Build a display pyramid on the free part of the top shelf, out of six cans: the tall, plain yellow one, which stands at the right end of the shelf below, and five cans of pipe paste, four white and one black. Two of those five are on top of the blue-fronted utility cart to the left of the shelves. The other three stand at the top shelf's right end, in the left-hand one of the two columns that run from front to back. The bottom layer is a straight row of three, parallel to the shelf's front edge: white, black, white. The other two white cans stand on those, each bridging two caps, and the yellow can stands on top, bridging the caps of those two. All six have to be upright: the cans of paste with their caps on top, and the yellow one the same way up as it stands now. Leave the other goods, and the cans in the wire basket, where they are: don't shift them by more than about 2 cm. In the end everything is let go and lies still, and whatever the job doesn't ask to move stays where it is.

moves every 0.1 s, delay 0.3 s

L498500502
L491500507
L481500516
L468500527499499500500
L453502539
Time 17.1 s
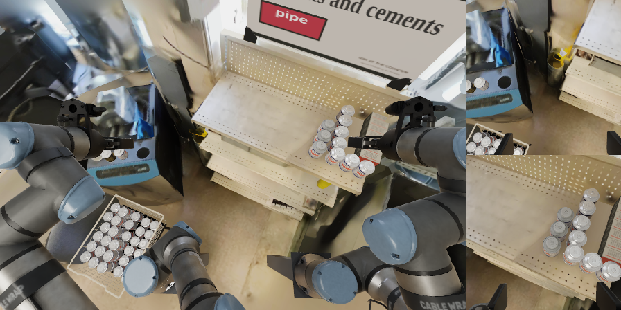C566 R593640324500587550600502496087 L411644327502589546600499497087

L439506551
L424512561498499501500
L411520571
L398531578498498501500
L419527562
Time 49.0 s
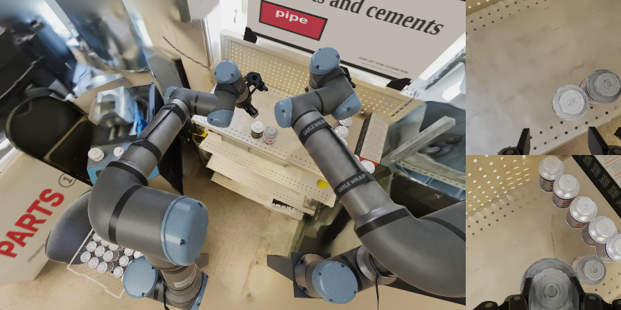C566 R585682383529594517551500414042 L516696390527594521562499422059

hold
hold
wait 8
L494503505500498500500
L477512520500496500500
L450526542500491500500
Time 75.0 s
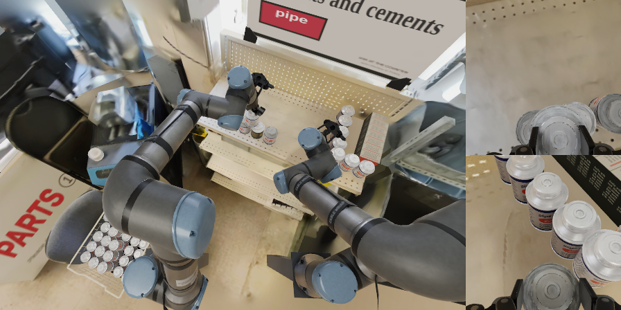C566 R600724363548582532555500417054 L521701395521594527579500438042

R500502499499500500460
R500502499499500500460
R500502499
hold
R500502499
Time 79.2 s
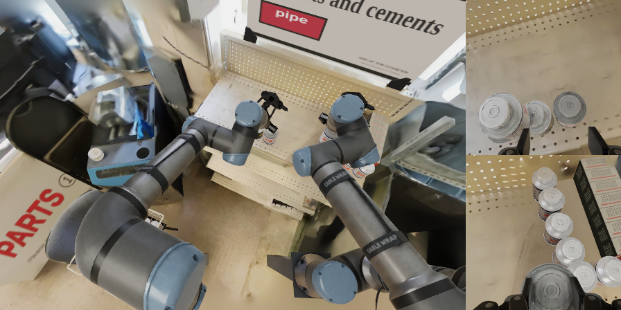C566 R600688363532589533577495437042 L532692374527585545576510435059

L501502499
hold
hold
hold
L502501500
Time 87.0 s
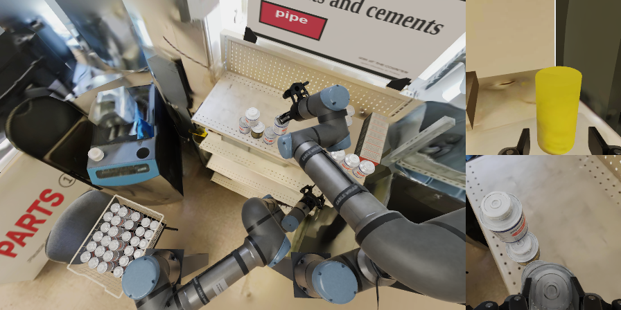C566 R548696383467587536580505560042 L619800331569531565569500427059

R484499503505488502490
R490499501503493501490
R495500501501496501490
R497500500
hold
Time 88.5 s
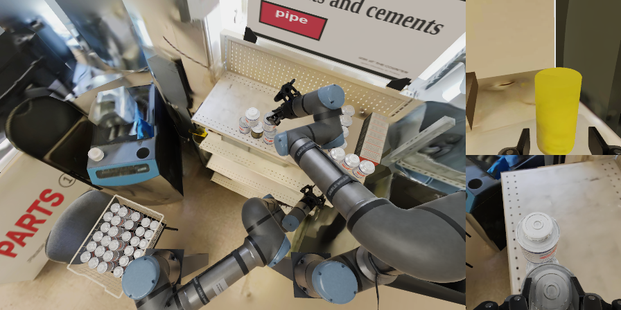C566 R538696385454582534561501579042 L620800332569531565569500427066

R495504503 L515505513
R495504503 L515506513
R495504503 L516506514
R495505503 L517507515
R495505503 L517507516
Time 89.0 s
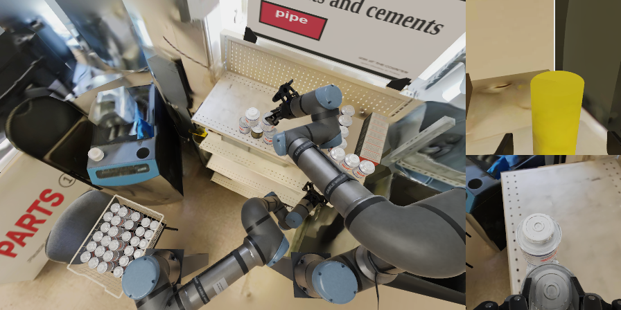C566 R536697386454582534561501579042 L625801336569531565569500427087

R496504503 L514506513
R497504502 L514506514
R498505502 L514507514
R498506501 L515507515
R499507501 L516508516
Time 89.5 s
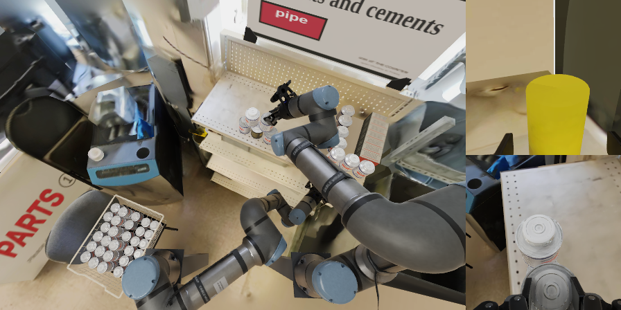C566 R535699386454582534561501579042 L630803340569531565569500427087

R499508500 L516508516
R500507500 L513507514
R500505500501500500517 L509505510500500500460
R500504500501500500517 L505504506500500500460
R500502500501500500517 L503502503500500500460
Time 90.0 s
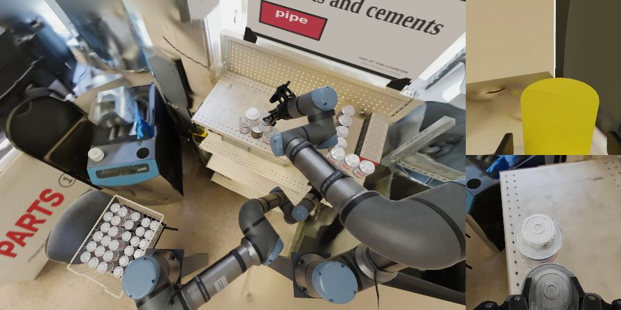C566 R535700387454582534561501579042 L635805344569531565569500427087

R500502499500500500517 L501502502
R500501499500500499517 L500501501500500501460
L500501501500500501460
L500501501500500501460
L500501501500500501460
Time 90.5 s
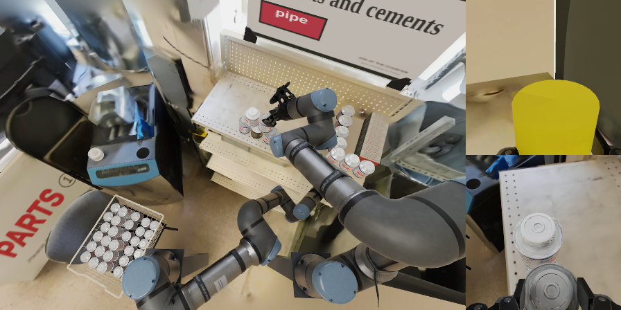C566 R534701387454582535561500579057 L637806346569531565569500427060

hold
hold
hold
hold
hold
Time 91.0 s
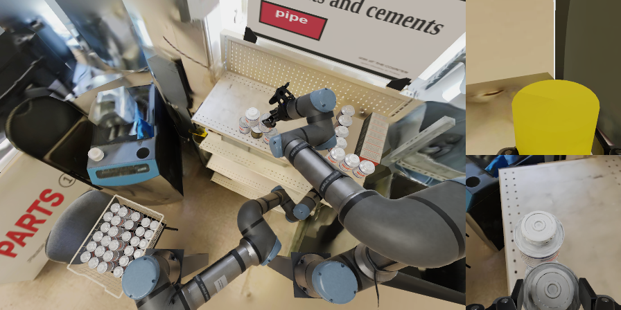C566 R535702387455582535561500579058 L637806346569531565568500427060

R500495500 L496499496
R501491500 L492497492
R502487500 L489495487
R502484500 L487493484
R502483500 L487491481
R502483500500501501500 L487489481
R502483500 L487487481
R503483500 L488487481
R504483499 L487488481
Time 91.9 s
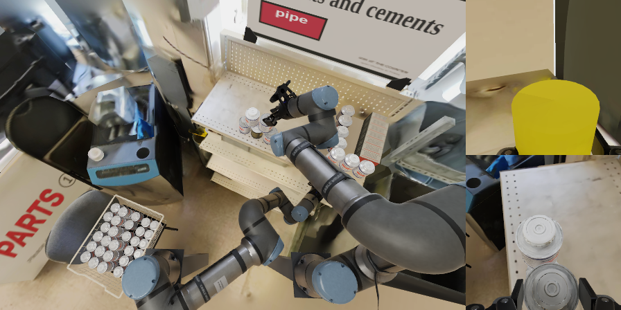C566 R535698386455582535561500579058 L634806343569532565569500427060

R505483498500501500500 L487489481
R506484498 L487490481
R507484497500502500500 L486490481
R508484497 L486490480
R508484497 L486490480
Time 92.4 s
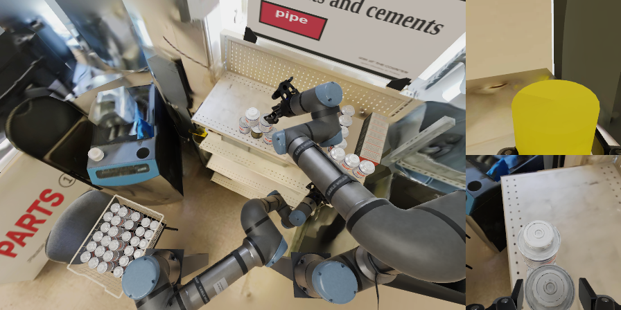C566 R536693386455582535562500579058 L629804337569532565569500427060

R508485497 L486490480
R508485497500502500500 L487491481
R516476494500503500500 L478479470
R523466490500505500500 L469467460
R531457487500506500500 L464450453
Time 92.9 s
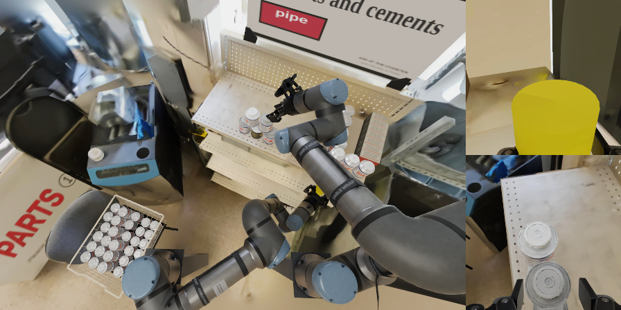C566 R538689385455582535563500578058 L625802331569532565569501427060

R535451484501507500500 L461437451
R528461487501506500500 L470446462
R530460486501506500500 L469439467
R521472490500504500500 L478454478
R515480494500503500500 L485466485
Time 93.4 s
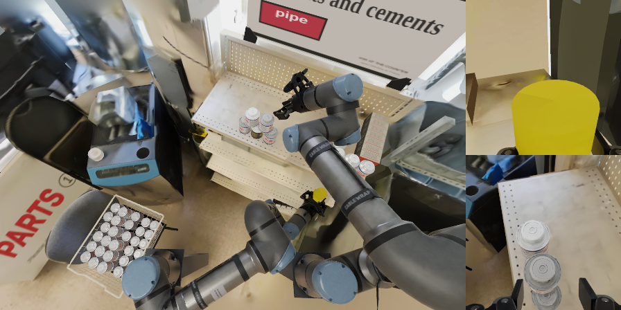C566 R545679382457582538566500575058 L616793320569532565569501427060

R509488497 L492478491
R505494499 L496487495
R503497500 L499493498
R502498500 L501497500
L502501501
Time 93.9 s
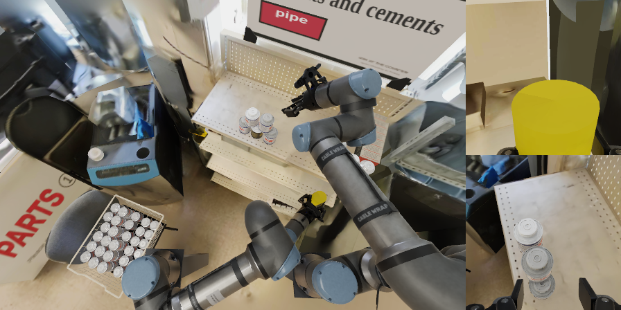C566 R551671379459582539569500572058 L609780314569532565569500427060

L502503502
L502504502
L502504502
L500505501
L499505500
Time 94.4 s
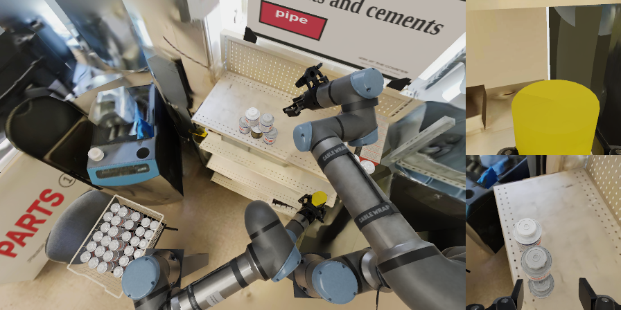C566 R551670379459582540569500572058 L609778313569531565569500427060

L499503500
hold
hold
hold
hold
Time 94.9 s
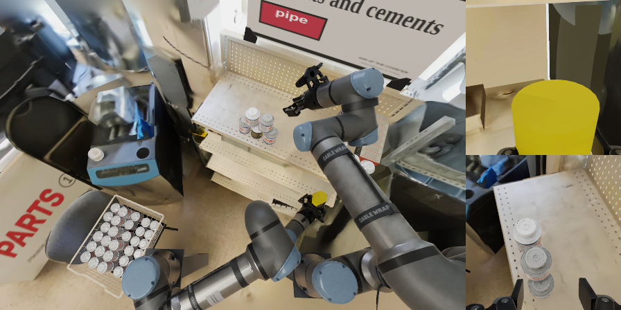C566 R551670379459582540569500572058 L610779313569531565568500427060

R507489497500501500500 L488479501
R514477493500503500500 L477459502
R522465489500504500500 L468439504
R527457487500505500500 L461426506
R530453486500506500500 L459421511
R524463489500505500500 L468438509
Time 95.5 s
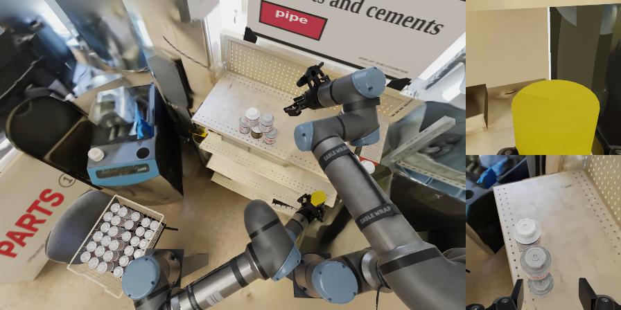C566 R552668378459582540570500571058 L607776313569532565569500427060

R524463488500505500500 L469437513
R525461487500505500500 L470435518
R527457486500505500500 L469429525
R529454485500506500500 L467424530
R531452485500506500500 L466421534
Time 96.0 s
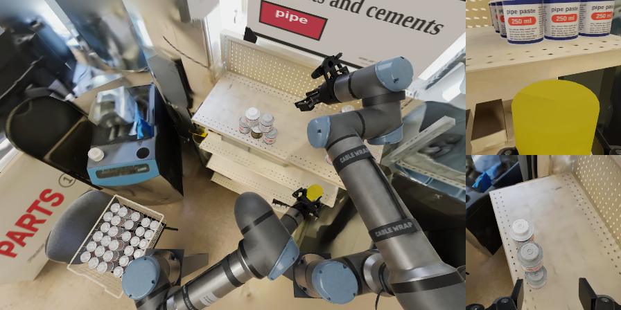C566 R560656375461582542574500568058 L596756316569532565569500427060

R524463488500505500500 L474439526
R524462488500505500500 L474438527
R525461487500505500500 L474437528
R527457486500505500500 L471431532
R530454485500505500500 L469425535
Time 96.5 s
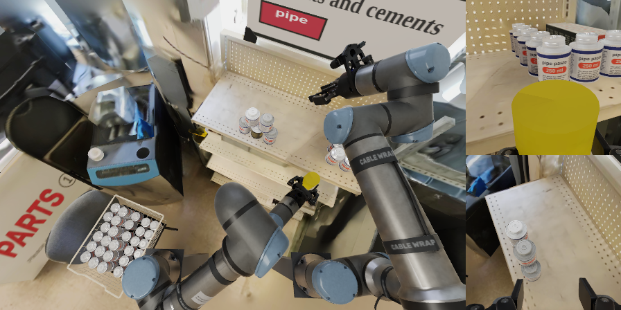C566 R568643371464582544577500564058 L587735325569532565569500427060

R531452484500505500500 L467422536
R524463488500504500500 L475439527
R523462487500504501500 L474439527
R524461487500505501500 L474437528
R526457486500505501500 L471431531
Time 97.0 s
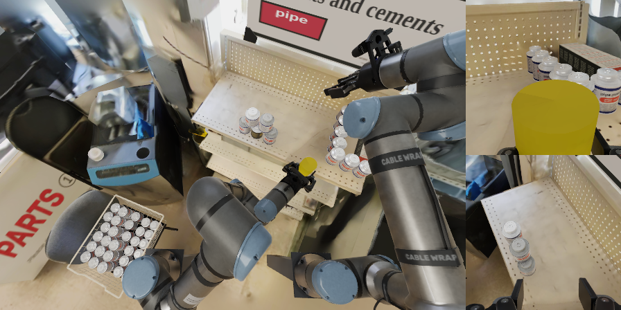C566 R576631367466582546580500559058 L578715334569532565569500427060

R529454485500506500500 L469425534
R530452484500506500500 L467422536
R523463488500504500500 L474440527
R524462487500504500500 L474439527
R525461487500504500500 L473437528
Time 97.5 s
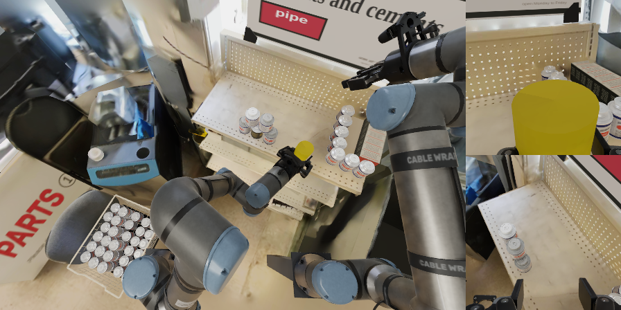C566 R584619363468582548583500555058 L570696344569532565569500427060

R519470490499504500500 L479449522
R514479493 L485462516
R508488496 L492476509
R504494498 L496487505
R502497499 L499493502
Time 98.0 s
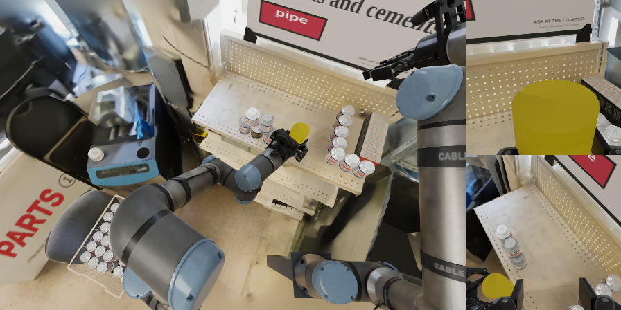C566 R591607360470582550586500551058 L562678352569532565569500427060

hold
L502502499
L502504499
L502504498
L502504498
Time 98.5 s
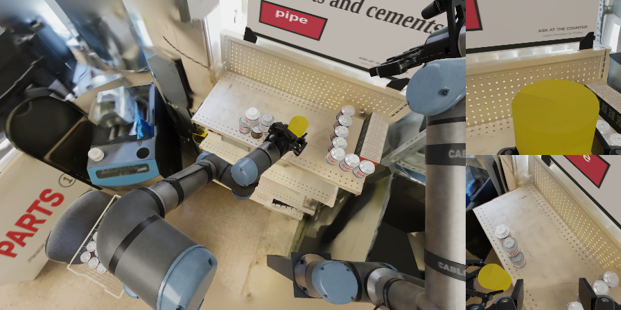C566 R593604359471582549587500550058 L560672354569532565569500427060

L501504499
L500503499
L500502500
hold
hold
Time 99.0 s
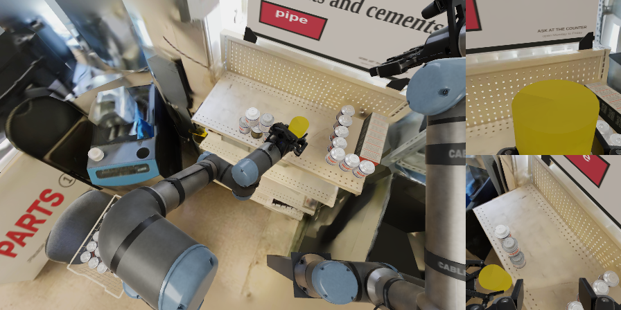C566 R593605359471582549587500550058 L561673354569531565569500427060

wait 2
L483502526500494500490
L443507582500481500490
L398513633500468500490
L406511621501471500490
L426508592501478500490
L432507576501481499490
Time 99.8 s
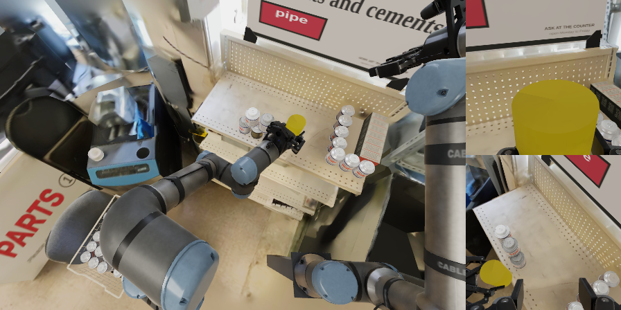C566 R592605359471582549587500550058 L556674361565532569572500431060

L454504549501487499490
L467503534500491499490
L480501520500495500490
L490500510
L495499505
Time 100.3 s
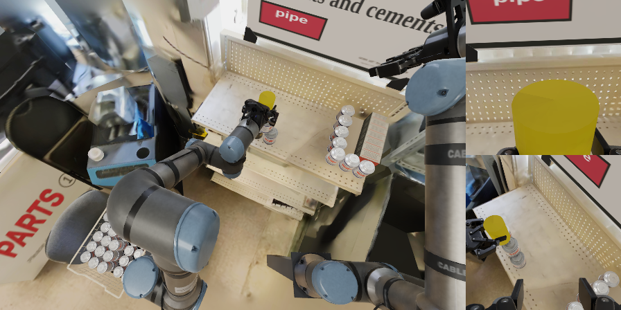C566 R592605359471582549587500550058 L533677389547531582587500450060

L498499503
L499499502
hold
hold
hold
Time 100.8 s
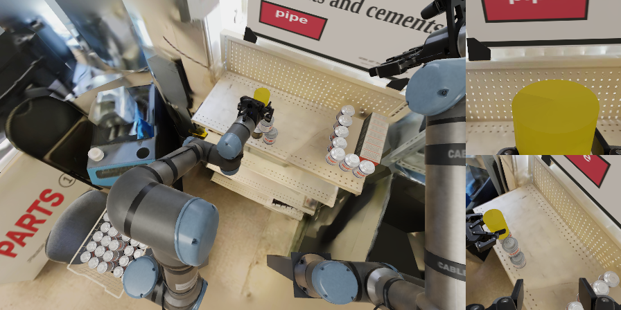C566 R592605359471582549587500550058 L530678392544532584588500453060

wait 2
L502503500
L504507501
L505510501
L506512501
L505513501
L503514500
L502510500500500499527
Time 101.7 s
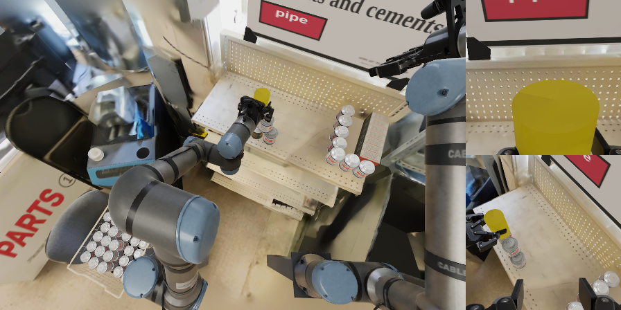C566 R592605359471582549587500550058 L530679393544532584588500453060

L501507500500500499527
L501504499500500500527
L501503499500500500527
L501502499500500500523
L501502499500500500507
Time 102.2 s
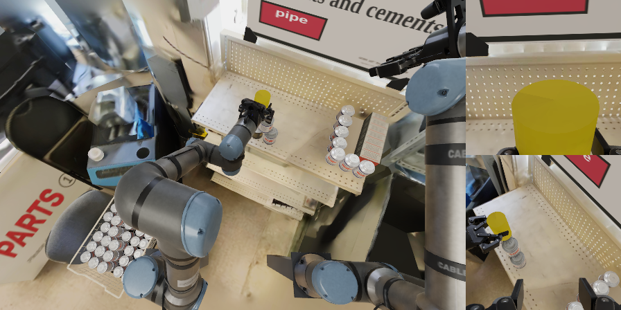C566 R592605359471582549587500550058 L531682394544531584588500453062

hold
hold
hold
hold
hold
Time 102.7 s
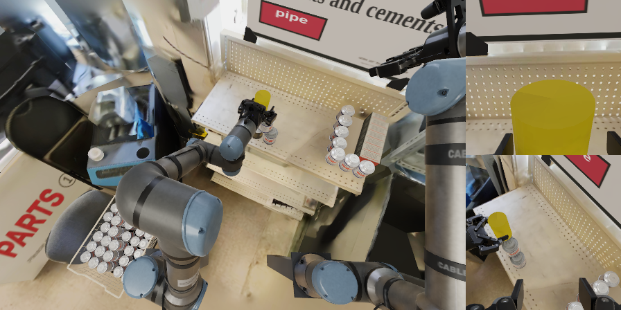C566 R592605359471582549587500550058 L531683393544531584588500453087

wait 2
L494481491
L490462481
L484443473
L480431468
L471426475
L463425482
L456425492
L450426499
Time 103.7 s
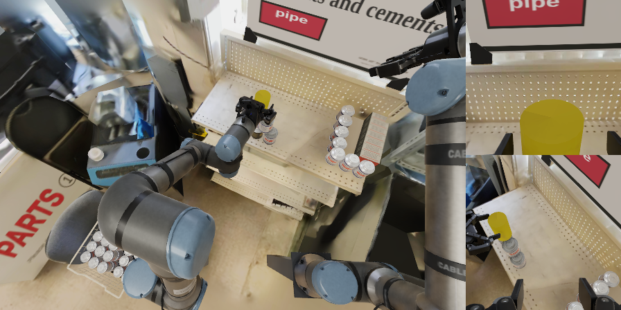C566 R592605359471582549587500550058 L528671388544531584588500453087

L447427503
L445427506
L458443505
L471461504
L483477502
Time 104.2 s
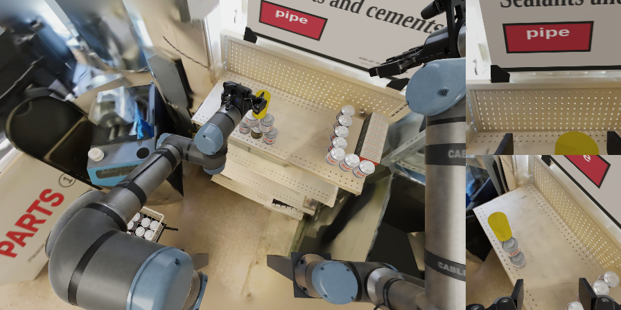C566 R592605359471582549587500550058 L515650385544531584588500453087

L491487501
L496493500
L498495500
L499497500
hold
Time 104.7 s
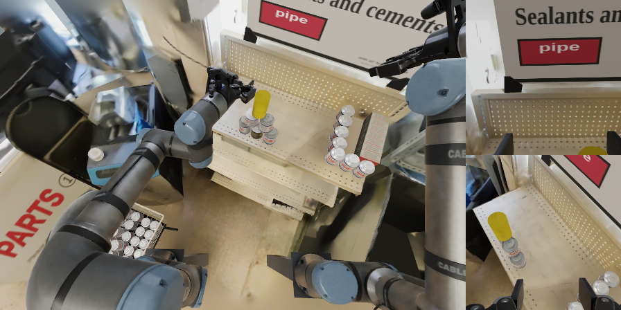C566 R592605359471582549587500550058 L507639387544531584588500453087

hold
hold
hold
hold
hold
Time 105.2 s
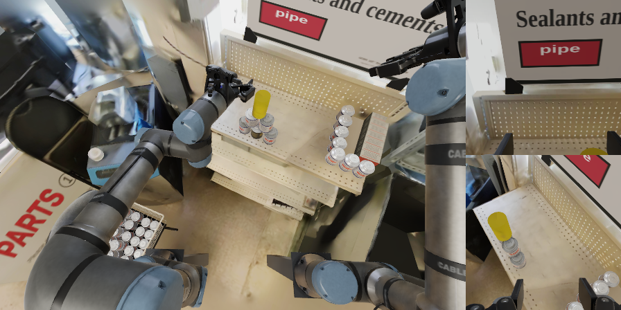C566 R592605359471582549587500550058 L506637387544531584588500453087

hold
hold
hold
hold
hold
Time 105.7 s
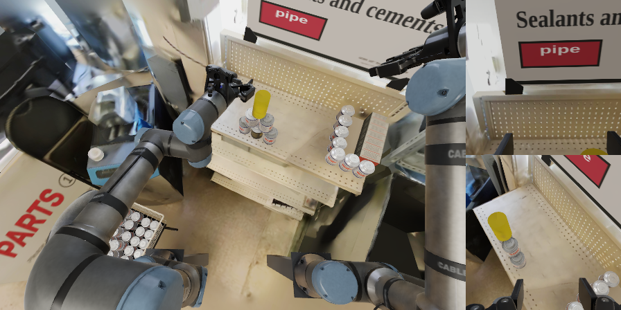C566 R592605359471582549587500550058 L506637387544531584588500453087

hold
hold
hold
hold
hold
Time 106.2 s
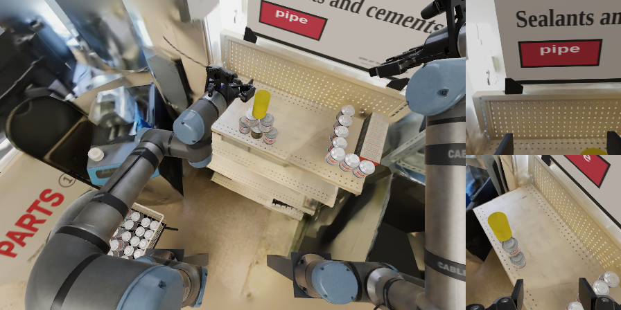C566 R592605359471582549587500550058 L506638387544531584588500453087

done
